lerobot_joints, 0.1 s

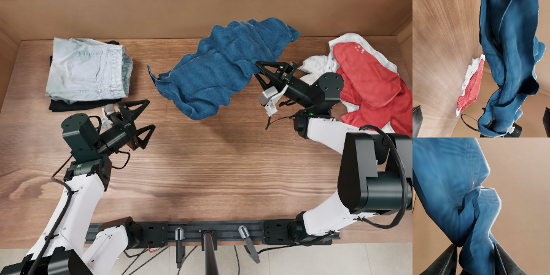R joints -1 106 49 64 -58 -77, 442 -125 250, 56 83 6, 7 -12 99, 27. L joints 12 69 28 12 53 -80, 325 185 198, 68 -67 -29, 37 -2 93, 95. Camera 62 27 790, 31 -1 -95, -2 -100 0
{"right_j1.pos": -1.2, "right_j2.pos": 105.9, "right_j3.pos": 48.6, "right_j4.pos": 64.0, "right_j5.pos": -58.4, "right_j6.pos": -77.3, "right_grip.pos": 29, "left_j1.pos": 11.7, "left_j2.pos": 69.2, "left_j3.pos": 28.3, "left_j4.pos": 11.6, "left_j5.pos": 53.4, "left_j6.pos": -79.9, "left_grip.pos": 100}

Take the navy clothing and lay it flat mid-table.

{"right_j1.pos": -0.6, "right_j2.pos": 108.7, "right_j3.pos": 48.7, "right_j4.pos": 63.7, "right_j5.pos": -57.3, "right_j6.pos": -78.4, "right_grip.pos": 0, "left_j1.pos": 11.5, "left_j2.pos": 68.9, "left_j3.pos": 29.8, "left_j4.pos": 11.7, "left_j5.pos": 54.4, "left_j6.pos": -80.1, "left_grip.pos": 100}
